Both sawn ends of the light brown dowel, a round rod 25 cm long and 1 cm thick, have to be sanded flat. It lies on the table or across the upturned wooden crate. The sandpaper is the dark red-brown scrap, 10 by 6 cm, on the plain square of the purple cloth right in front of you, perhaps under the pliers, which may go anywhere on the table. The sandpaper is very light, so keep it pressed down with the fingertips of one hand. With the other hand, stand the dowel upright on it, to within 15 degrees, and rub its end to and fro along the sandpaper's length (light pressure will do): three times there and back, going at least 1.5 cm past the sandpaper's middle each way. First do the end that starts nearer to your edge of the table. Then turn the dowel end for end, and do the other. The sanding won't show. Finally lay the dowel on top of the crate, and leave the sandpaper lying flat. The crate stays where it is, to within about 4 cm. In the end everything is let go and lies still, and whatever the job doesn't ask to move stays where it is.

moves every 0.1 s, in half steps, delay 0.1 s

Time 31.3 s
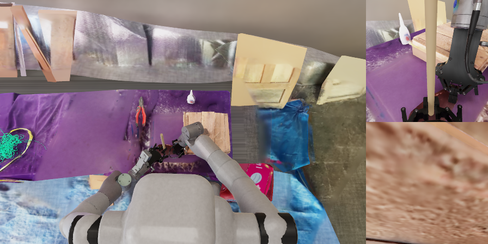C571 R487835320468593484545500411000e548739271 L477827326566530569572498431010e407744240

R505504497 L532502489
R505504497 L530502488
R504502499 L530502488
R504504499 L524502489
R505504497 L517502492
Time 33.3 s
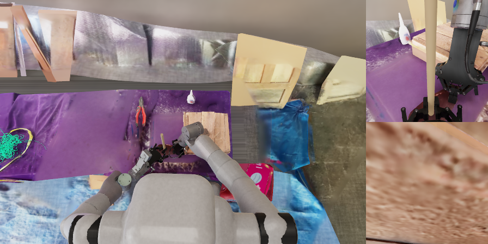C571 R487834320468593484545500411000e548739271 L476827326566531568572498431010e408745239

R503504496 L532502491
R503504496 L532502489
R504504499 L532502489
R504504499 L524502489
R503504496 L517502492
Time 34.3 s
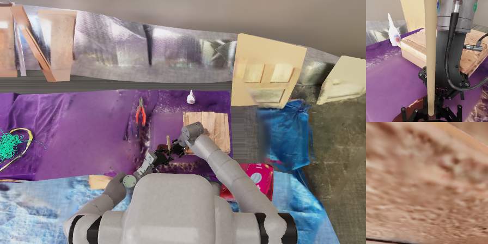C571 R487835320468593484545500411000e548739271 L482827323569530566570496429010e409745239

R504504499 L433500527
R504502499 L448500525
R503502496 L458500522
R503504496 L480500515
R504504499 L495500509
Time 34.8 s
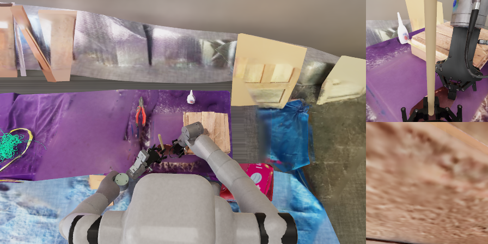C571 R487835320468593484545500411000e548739271 L474827325568530566570496429010e406744240

R504504499 L505500507
R505504497 L516500502
R505504497 L522500499
R504504499 L529500494
R502504498 L532500491
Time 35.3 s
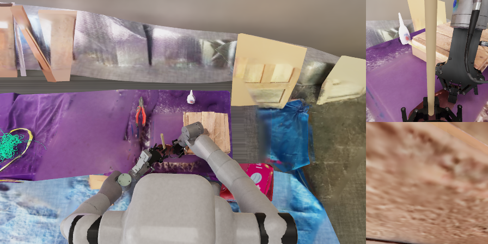C571 R487835320468593484545500411000e548739271 L477827326566531568572498431010e408745239

R503502496 L532500491
R505502497 L530502490
R505504497 L530502490
R502504498 L524502491
R502504498 L517502492
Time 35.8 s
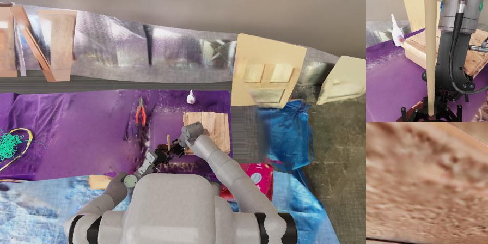C571 R487835320468593484545500411000e548739271 L483827324566530568572497431010e410746239

R505504497 L492502499
R505502497 L473500504e495498493
R505502497 L456500512e491496495
R504504499 L441500520
R502504498 L436500523
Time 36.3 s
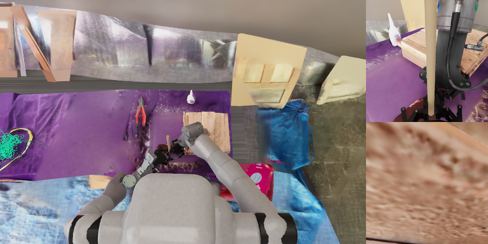C571 R487835320468593484545500411000e548739271 L480827323568530566570496429010e409746238

R503504496 L438500525
R505502497 L454500522
R504502499 L463500521
R504504499 L467500517
R503504496 L471492516
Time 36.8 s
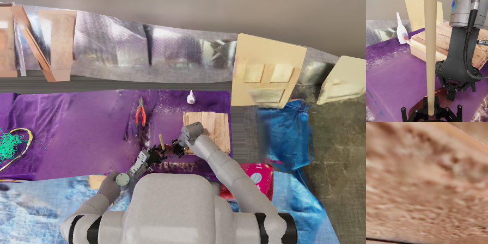C571 R487835320468593484545500411000e548739271 L474827325568530566570496429010e407744238

R503504496 L482484514
R504504499 L490470511
R504504499 L499454510
R505504497 L498464512
R503504496 L494480511
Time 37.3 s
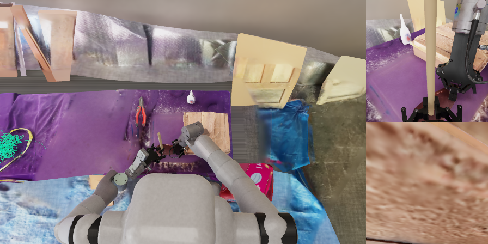C571 R487835320468593484545500411000e548739271 L473823325567532567571496430010e403742236

R502504498 L492488511
R504504499 L494488513
R505502497 L494488515
R505502497 L494488515
R504504499 L494488515
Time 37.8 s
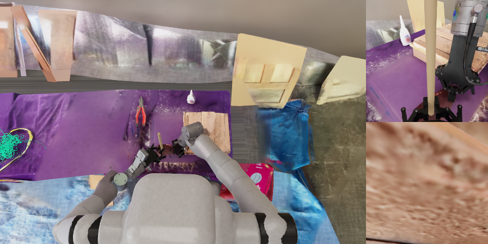C571 R487834320468593484545500411000e548739271 L473823325567532567571496430010e403742236

R502504498 L494488515
R502504498 L494488515
R505504497 L494488515
R505504497 L496490512
R502504498 L497494508
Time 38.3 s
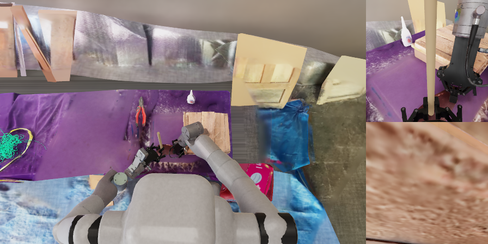C571 R487835320468593484545500411000e548739271 L472822326567532567572497430010e402742236

R502504498 L497496504
R505504497 L497498504
R505502497
R502502498
R502504498
R504504499
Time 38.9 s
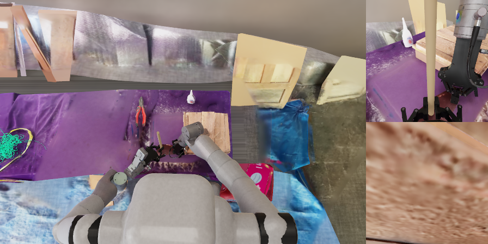C571 R487835320468593484545500411000e548739271 L472822326567531568572497431010e402742236

R505504497
R503504496
R502504498
R504488499500500500500 L501476506
R504470499502500500500 L500452512498500498491
R503442507513496510500 L501438518477488493491
R500420512521492519500 L503442521453476487491
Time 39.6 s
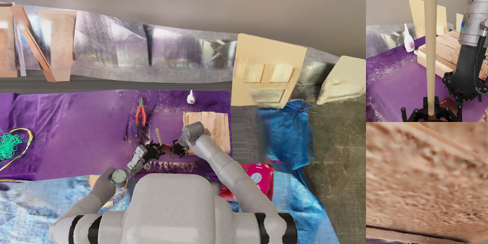C571 R487829320466593486546504411000e554740267 L471815329564535568575490435010e399740235

R524410514529488522500 L512438518444470482491
R542404514537486522500 L512442518440466479491
R583430512539488510500 L524450516441464477491
R613458504538490500500 L532456517441464477491
R629474503538492491500 L549466513441460475491
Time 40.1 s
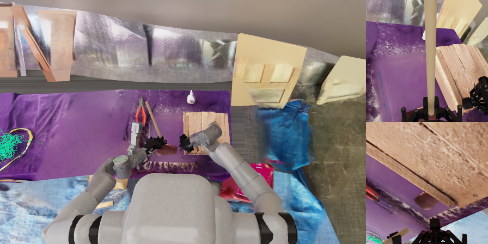C571 R501810324455589511553536424000e577740253 L475805333552562559584449480010e401739233

R630474499538492491500 L556470516443456475491e613564498
R627474501538490491500 L574480509443454475491e643564501
R632476499536492489500 L581484510443450473491
R630476499536492489500e580438427 L586490507443450473491
R628476497536490491500e571432430 L586494507443448475491
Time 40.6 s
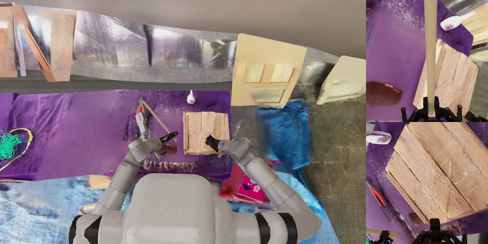C571 R533803327460583539562556445000e600729238 L490802334544580540566441546010e428750237

R612482492529492492500 L600500496440450479491
R602486491525494492500 L615504489442452483491e600492565
R574488493519496493500 L624510480450462495491e577484568
R557492494513496494500 L619516473457474506491
R525494498506498499500 L624518468462480509491
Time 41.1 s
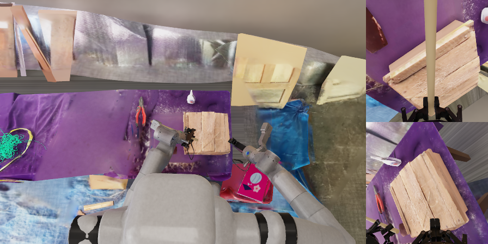C571 R554799326461575554568563462000e612716227 L517806330539591515532471590010e452749251

R510498499 L614522468468484513491e508458626
R498496502 L574538481482492514491
R497494504 L529554498494498513491
R497494504 L511552496495500505491e500480540
R497494504 L500540502
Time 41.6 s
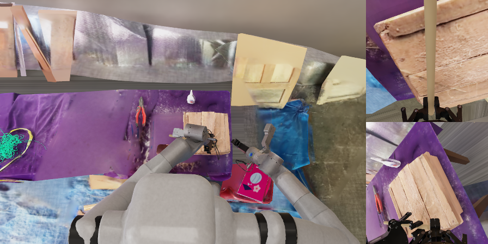C571 R556799326462575555568563462000e613714227 L535815325533594502525490596010e455743270

R498496502 L493522503501502504529
L496508497500500502529
L504498499500500500524
L503500496500500500507e493496509
L501478496e484496514
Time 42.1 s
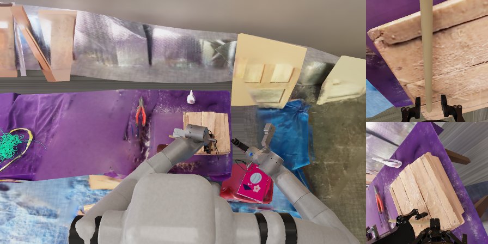C571 R556799326462574555568563462000e613714227 L535817325533594502524490596038e455741273

L494456501
L488454510511526506500
L480466513521548511500
L462484523532566517500
L458496524536578517500
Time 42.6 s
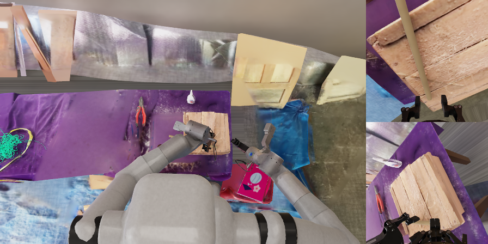C571 R556799326462574555568563462000e613714227 L531809327527596505553480583038e448738278

L454502524538580520500
L454502526537580522500
L456502524537582522500e448466541
L454502524536582519500e446462541
L450502521531582523500
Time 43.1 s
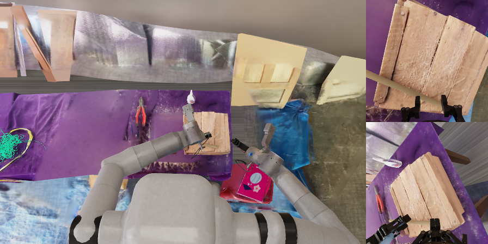C571 R556799326462574555568563462000e613714227 L521809333521596520596476517038e437732287

L451502517525582524500
L454500513518584527500
L450502513515584533500
L452500511511582536500
L452500507504580539500e515452535
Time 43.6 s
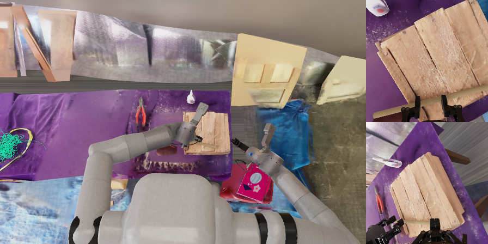C571 R556799326462574555568563462000e613714227 L509810335513597521582501443038e432720297

L455500505500580542500e533446537
L460500500498580544500
L457498504500580544500
L455498505500578544500
L454496507500574542500
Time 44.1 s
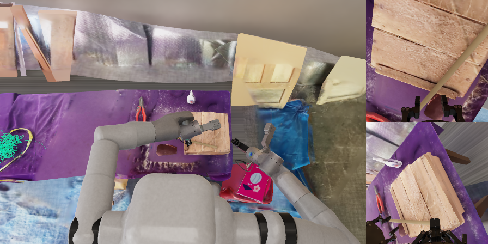C571 R556799326462574555568563462000e613714227 L499811334490598516519518403038e442705305

L458494510502568541500e577424511
L466496509504552531500
L477498505501536522500
L485500504500518512500
L495498505501506504500e498504500
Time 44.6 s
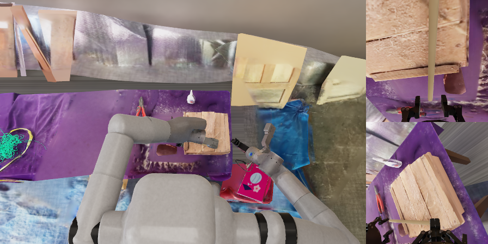C571 R556799326462574555568563462000e613714227 L493810335476594523476517404038e455692307

L497500504e490510501
L499504496
L498502498
hold
hold
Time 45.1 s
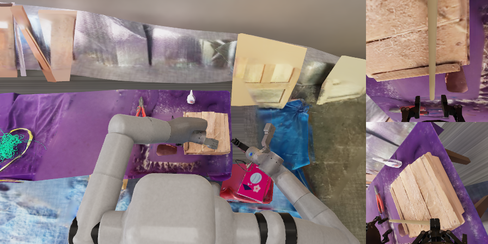C571 R556799326462574555568563462000e613714227 L493810335476594523475517405038e455693307

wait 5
L494518501
L492534503
L488544502
L490544503e486552488
L492536501e481552489
L495534493
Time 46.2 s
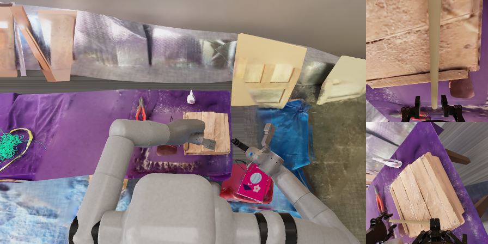C571 R556799326462574555568563462000e613714227 L490819337476594524474517405038e454700305

L500518498500498500463
L502506500500500500463
L502500498500502500474e488514496
L502500500500502500490e486516496
L501504492498498498490
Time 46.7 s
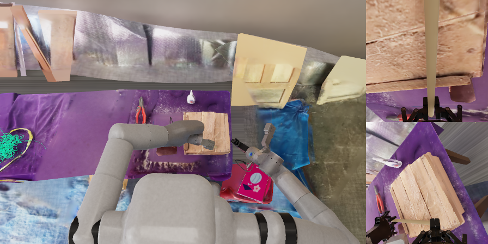C571 R556799326462574555568563462000e613714227 L490820338475594524474518405011e452705304

L503502496500498500490
L500484498
L502468498
L504454501
L501450504
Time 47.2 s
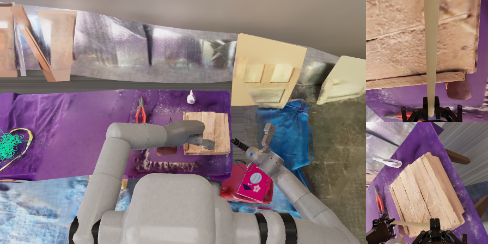C571 R556799326462574555568563462000e613714227 L490816336475594523476517405011e450704305

L501470504
L502488502e490498503
hold
L503502496
hold
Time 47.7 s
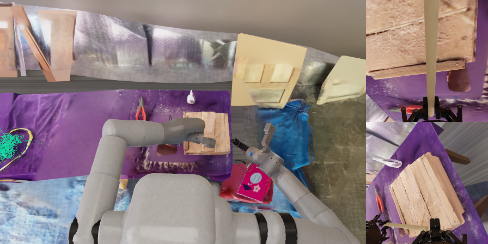C571 R556799326462574555568563462000e613715227 L490812337475594524476518405011e446701306

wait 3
R476506498494500501500 L486494498495494481491
R454510497486502502500 L470488498491486462491
R415510500479504507500 L443480504487476450491
R396512505474506510500 L441476501484472441490
R378512506470508512500 L439476499487470439491
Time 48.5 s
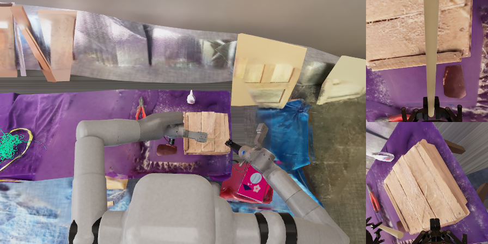C571 R546803324463581545566557451000e608721230 L484810336501599515490515402011e424700304

R376512508468508511500 L444480496489470440491
R369510509470508512500 L455490489495468441491
R373514510470508510500e398566558 L461496490498464443491
R372514505468506511500e396554560 L477508478502462446491
R370514505466508513500 L487514478510460449491
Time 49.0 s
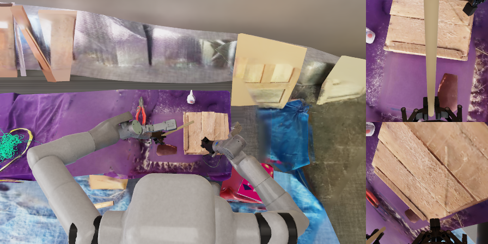C571 R515809322459589519557541429000e585739244 L475805336553582521527507404011e391705284

R374516506468508509500 L503524464513460451491
R374516506468508509500 L510530461515458452491e485566425
R396532503467508501500 L516534458515456452491e504578432
R422546505469510491500 L514538460517456454491
R451554505474508486500 L520552459511466463491
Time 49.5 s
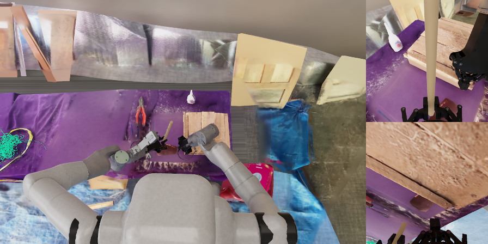C571 R490818322458591495549518415000e562743259 L478809331568546557564502423011e388719268

R469554506478508485500e440478566 L524564463508474473491
R483548506482506485500e453474560 L517560478504486486491
R491540509488504486500 L513554484
R491520509495502493500 L502528498
R491504505 L502510502
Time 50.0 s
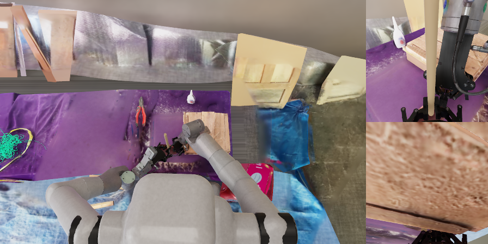C571 R486830322467593484545500411000e550739271 L481822325566536566572497430011e397733263

R497498504
R497498504
R497498504
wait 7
R501512496 L508510497499500504491
R503526492 L515520492499500506491
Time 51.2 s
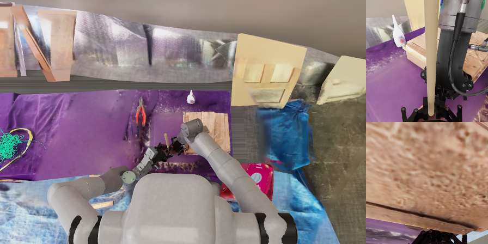C571 R486830322467593484545501411000e549739272 L481823326565537566572497431011e398734263

R506526489 L514518490
R505520491 L506518487
R503512492 L497514490
R503510490 L499512490
R503508490 L497512490
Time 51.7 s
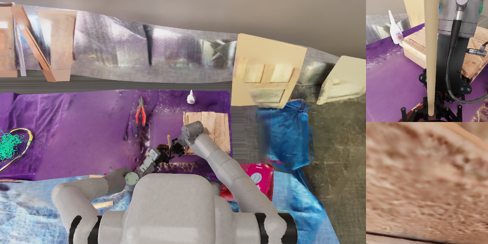C571 R487834321467593484545501411000e548739271 L483825325565537567572498431011e401735263

R505510491 L497514490
R505506493 L497512490
R505506495 L497512490
R505506495 L497512490
R505506495 L497512490
R505506495 L497512490
R505506495 L497512490
R505506495 L497512490
R505504495 L497512490
R505504495 L497512490
R505506495 L497512490
R505506495 L497512490
R505504495 L497512490
R505504495 L497512490
R505506495 L499506490
R505506495 L499500492
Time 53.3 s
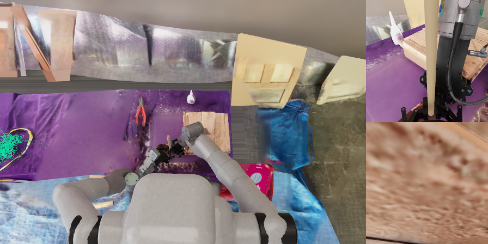C571 R487834321467593485546501411000e548739271 L483825325565536567572498431011e401736262

R505504495 L486502496
R505504495 L469502504
R505506495 L458502512
R505506495 L453502515
R505506495 L453502515
